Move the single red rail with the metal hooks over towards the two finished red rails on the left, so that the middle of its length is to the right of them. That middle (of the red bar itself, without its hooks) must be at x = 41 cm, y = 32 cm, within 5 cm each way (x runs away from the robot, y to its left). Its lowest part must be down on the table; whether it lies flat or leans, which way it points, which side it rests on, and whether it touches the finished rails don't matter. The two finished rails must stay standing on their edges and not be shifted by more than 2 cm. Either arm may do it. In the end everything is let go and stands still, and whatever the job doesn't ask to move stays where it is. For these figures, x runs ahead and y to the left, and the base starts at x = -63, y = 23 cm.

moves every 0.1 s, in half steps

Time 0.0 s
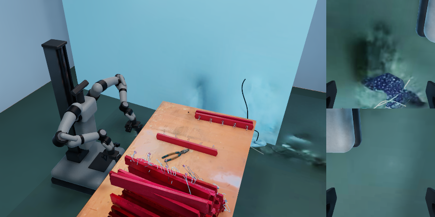C535 R407884630497600502594504466089e341795594 L443880711506600499406506534089e408795782

R501490496498496501500 L500488500502506499500
R501478491496490501500 L502476499504512499500
R500472489494488502500 L504468499506514498500
R498472488494490502500 L504468499506514498500
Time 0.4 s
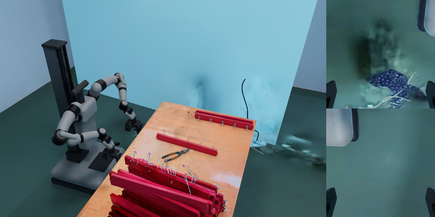C535 R408880628496600499596503471089e340792595 L443876711507600501409506540089e407791782

R496474489496488501500e492458513 L502468499504516499500e488456491
R497482492496492501500e496460514 L500478500504512499500e488460491
R505478485496494499500 L511474502504508494500
R511472488495490498500 L513468495502512493500
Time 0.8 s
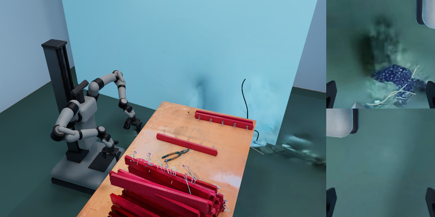C535 R407875627496600496597502477089e339786597 L443871711508600503412505548089e405785781

R500474489494488502500 L506468498505514496500
R497474484494490502500 L503470501506514498500e485466493
R497474484494490502500e486468515 L502470499506516498500e482462492
R496482489496492501500e492470513 L509476501503510497500
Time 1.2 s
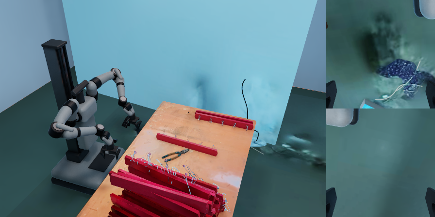C535 R407870624496600491599503484089e336781598 L442866711509599505417504556089e402780780

R502480489496494501500 L510474499503510497500
R504476492496490501500 L504472501506512498500
R500474489494488502500 L507468502505514496500
R501472485494488500500 L507466502504514494500
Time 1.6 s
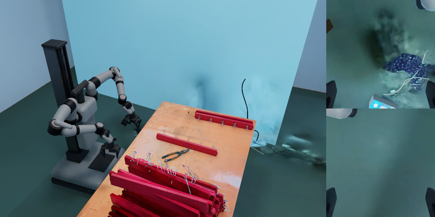C535 R408865623497599489600502491089e334777600 L443862711511599507422504563089e400777780

R497474484494490502500 L505466502505514496500e479470495
R495484487497494503500e490478514 L504476499503510497500e484472491
R496482489496494501500e489476517 L507476502505508496500
R504474486495492498500 L506472498504512494500
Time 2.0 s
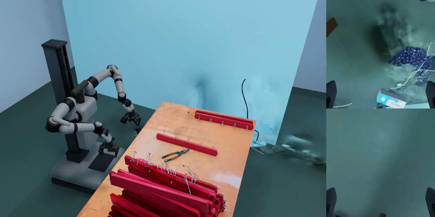C535 R407861621496599485600503495089e331774603 L444856710514599508428505569089e397773780

R507468491495486498500 L504468501505516496500
R500472487494488502500 L505468502505516496500
R500472481492490501500 L505468502505514496500
R501478485496494499500 L505476502503508497500e483480493
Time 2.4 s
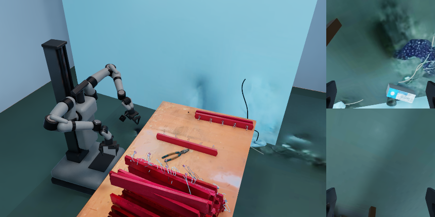C535 R407856620498598482600502503089e328771604 L444851710516598509435504576089e394770780

R502478487496494499500 L504476501503510497500e480478492
R499476485494492500500e485484516 L506472500504512494500
R500470483494490500500e483482517 L507464495504514492500
R500470483494490500500 L506466500504514494500
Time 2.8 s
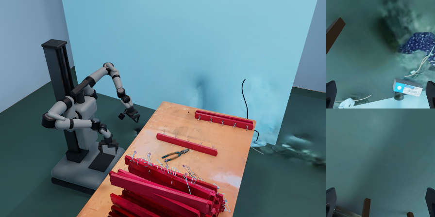C535 R408851617500598478600502509089e325769607 L444846710519598509441504581089e390767780

R500472489496488499500 L507466502504514494500
R498480488496494501500 L506476504503510497500
R500476483494494500500 L506476504503510497500
R500474483494492500500 L503472503504512494500e480486497
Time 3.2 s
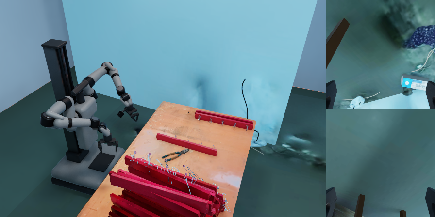C535 R407847616502597476599502516089e323768608 L444842710522597509449503586089e388766781

R501468478493490498500 L508464504504512492500e478484497
R500468477493490498500 L507464502504512494500
R499470479494492500500 L504468501503514497500
R500478481494496500500 L505476502503508497500
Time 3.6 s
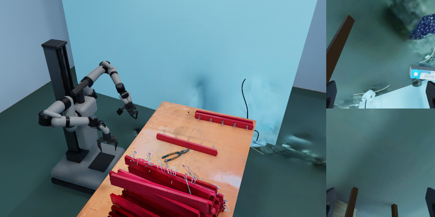C535 R408842614505596473597502522089e319767609 L444836709526596509457503590089e384764781

R500478481494494500500e488490513 L506476504502508495500
R498474482494492500500e485490516 L504474505502512495500
R501470485495490498500 L508464504504512494500
R504472492495488498500 L510464505504512494500
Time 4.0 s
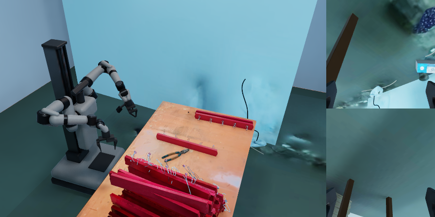C535 R408837612507595470596502529089e317766611 L445831709529595507465503594089e382764782

R501470485495490498500 L508466504504514494500
R500476483496494499500 L504478505502508495500e484492497
R500478481496496499500 L506476506502506495500e484492497
R498476482494492500500 L505472502502512495500
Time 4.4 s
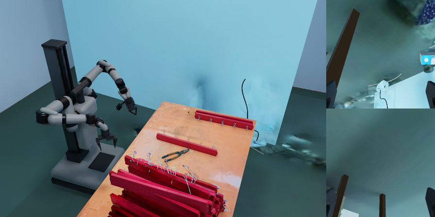C535 R408833611510595469594501534089e315765612 L445826710532594507472502596089e379762782

R499468479493490498500 L503466497502516493500
R498466477492492496500 L506462498502514493500
R498468477493492498500 L507464502502512493500
R498478482494494500500 L508476504501508496500
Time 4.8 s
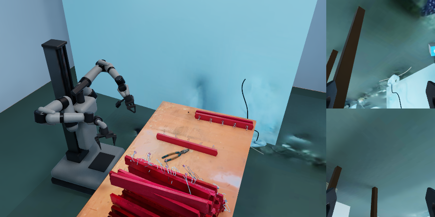C535 R409828608514593467591501541089e312765613 L445820709536593505482502598089e378762782

R498478482494494500500 L505476502501508496500
R498476482493492498500 L507472502502510493500
R498468477492492496500 L507464502502514493500
R498468477494492496500 L507464502500514494500
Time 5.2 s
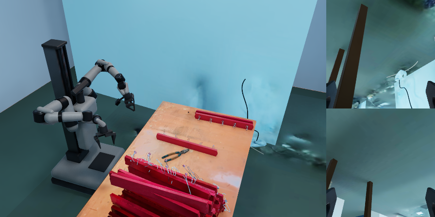C535 R408823606517592465588501547089e310765614 L446816709539592503490501600089e376762782

R499468479495492498500 L507464502500512494500
R500478483495494498500 L504476501500508494500
R501478485495494498500 L504476501500508494500
R500474483495492498500 L504472501500512494500
